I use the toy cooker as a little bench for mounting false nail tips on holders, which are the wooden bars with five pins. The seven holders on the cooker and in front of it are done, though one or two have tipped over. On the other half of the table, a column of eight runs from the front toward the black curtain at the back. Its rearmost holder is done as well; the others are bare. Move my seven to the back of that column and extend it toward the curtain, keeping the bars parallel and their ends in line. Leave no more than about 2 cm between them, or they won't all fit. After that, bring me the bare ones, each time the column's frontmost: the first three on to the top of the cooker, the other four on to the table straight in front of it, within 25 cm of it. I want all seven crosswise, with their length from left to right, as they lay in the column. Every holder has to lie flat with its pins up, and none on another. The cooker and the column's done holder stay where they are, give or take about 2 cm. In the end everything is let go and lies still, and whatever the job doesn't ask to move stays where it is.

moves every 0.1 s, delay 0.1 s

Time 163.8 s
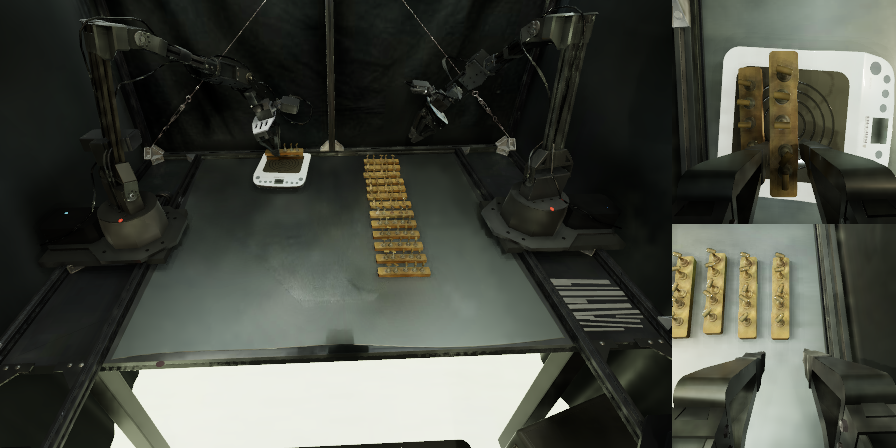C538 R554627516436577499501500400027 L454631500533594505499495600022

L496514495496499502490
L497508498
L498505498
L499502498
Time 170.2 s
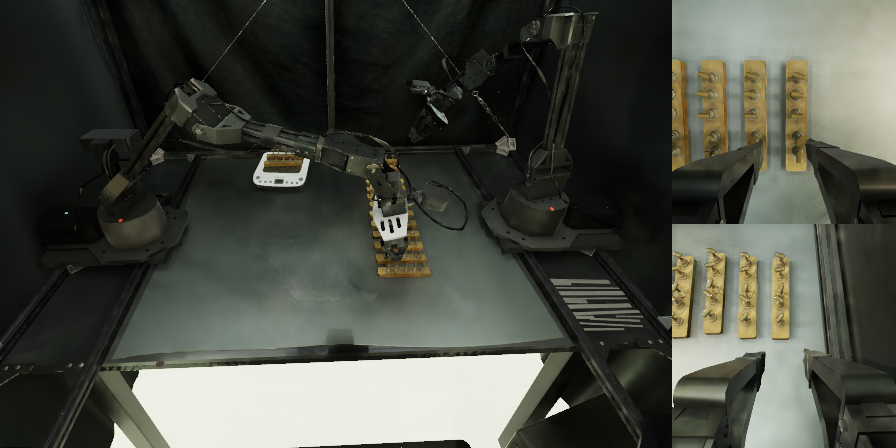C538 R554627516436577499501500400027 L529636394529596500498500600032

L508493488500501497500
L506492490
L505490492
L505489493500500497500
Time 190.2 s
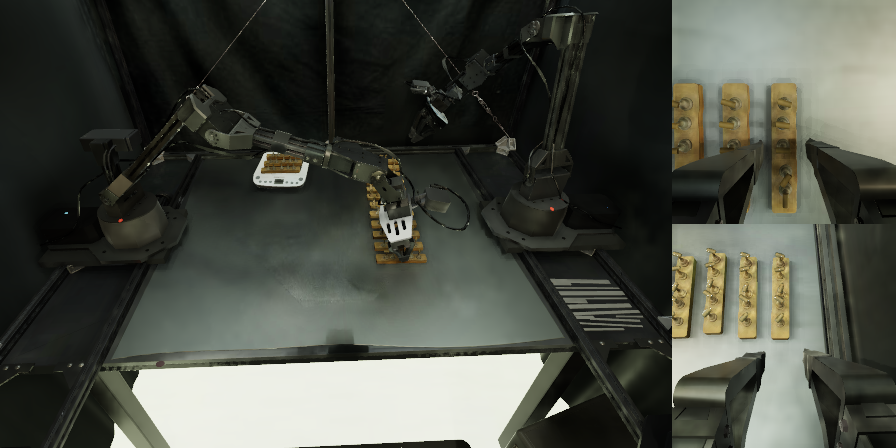C538 R554627516436577499501500400027 L535643402534594500499500600032

L495513501
L497509501
L499504501
L499503501
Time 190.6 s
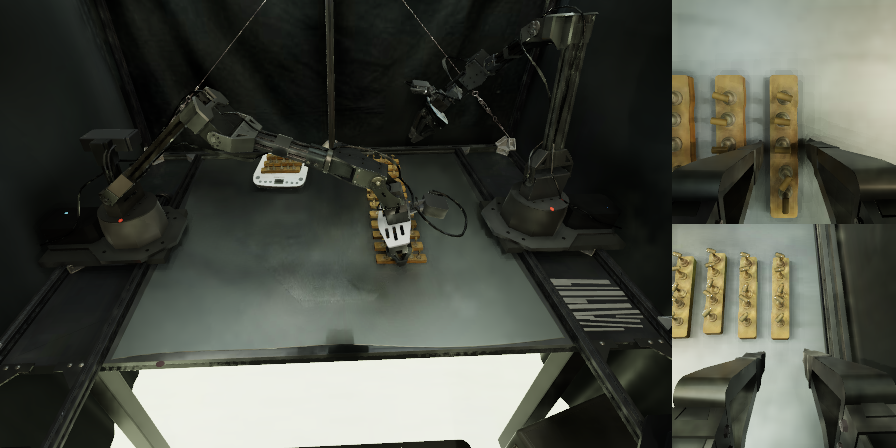C538 R554627516436577499501500400027 L534646402532595500499500600032

hold
L500501501500500500468
L499501501500500501468
L500500502501500501479
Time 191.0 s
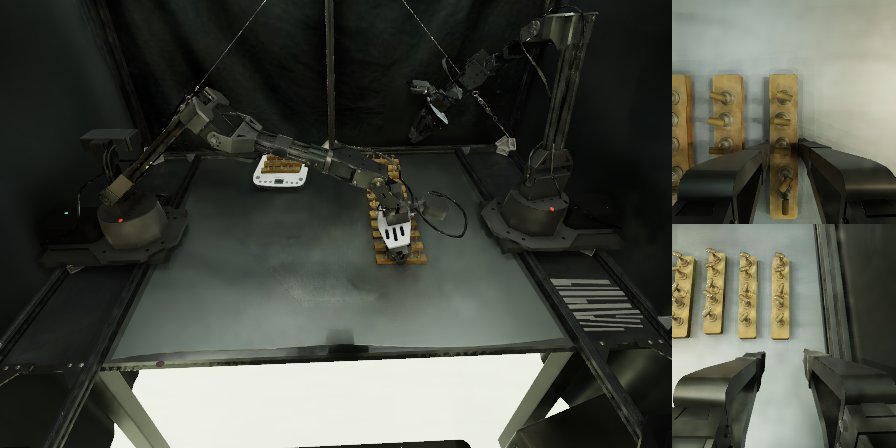C538 R554627516436577499501500400027 L534647402532595500499501600022

L499501501500500501479
L500501502500500500479
L500487501
L500473501
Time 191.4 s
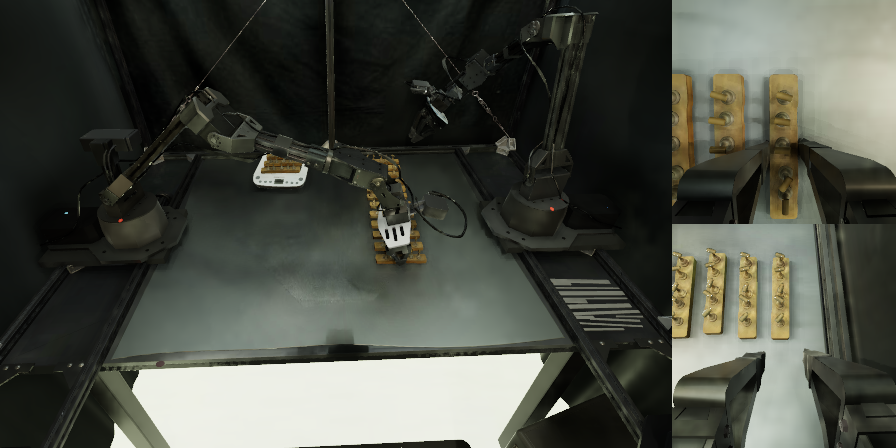C538 R554627516436577499501500400027 L534647402532595500499501600022

L500463500
L503455499
L507458499500500496490
L508468499499500495490
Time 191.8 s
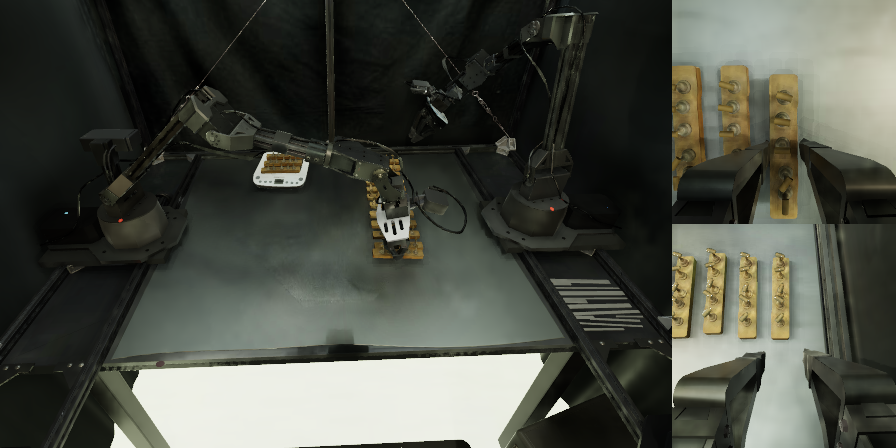C538 R554627516436577499501500400027 L532642402527596500499500600022

L507476499499500495490
L506479499499500496490
L506478499499500495490
L506479499499500495490
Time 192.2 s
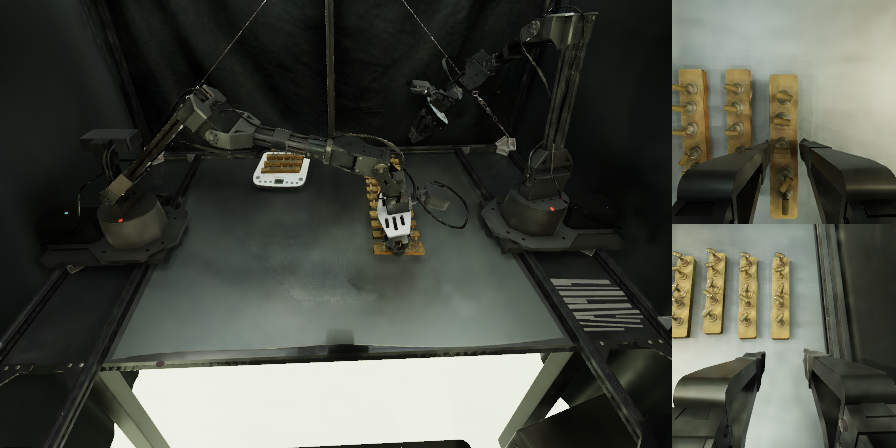C538 R554627516436577499501500400027 L532639402528596500499500600022

L505484500500500496490
L502492500
L501497500
L501498499
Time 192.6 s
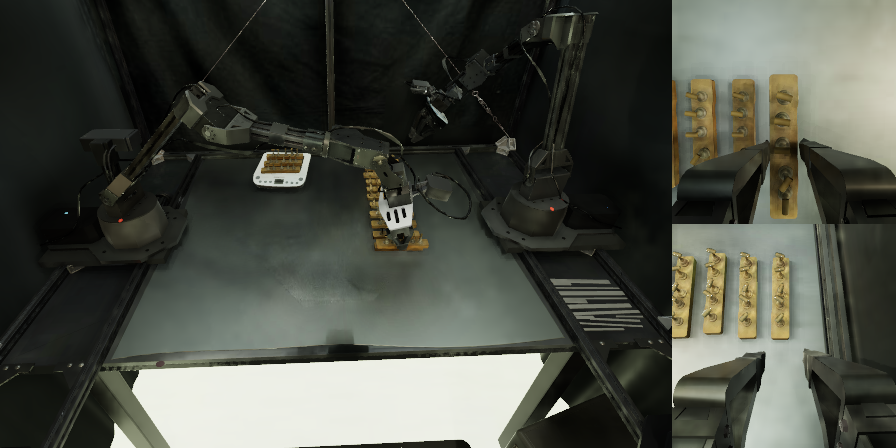C538 R554627516436577499501500400027 L533635402531595500499500600022

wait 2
L491499508
L481499516
L472501523
L468505529
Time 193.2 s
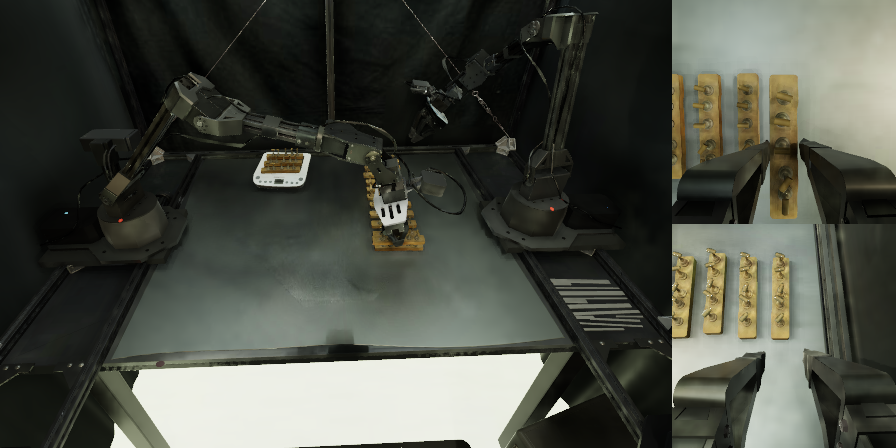C538 R554627516436577499501500400027 L530633404533594500500500600022

L466507531
L465508530
L465509529
L464509528
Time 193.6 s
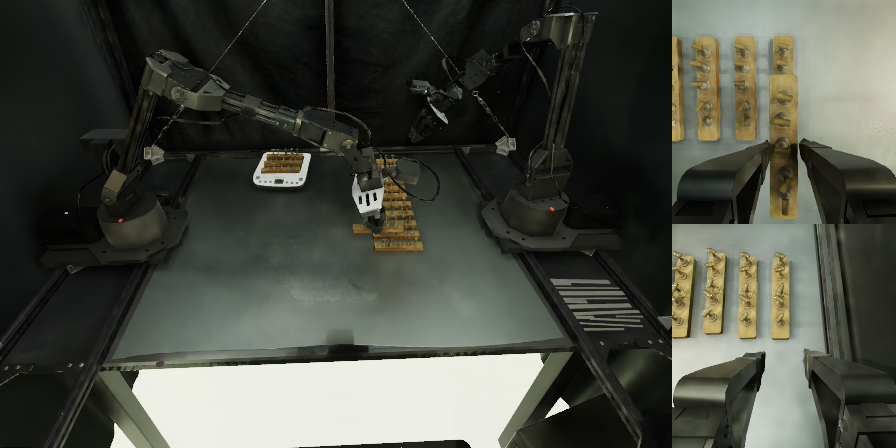C538 R554627516436577499501500400027 L519632413534594500500500600022

L464510528
L463511528500499503490
L464511528500499503490
L463512528499499503490
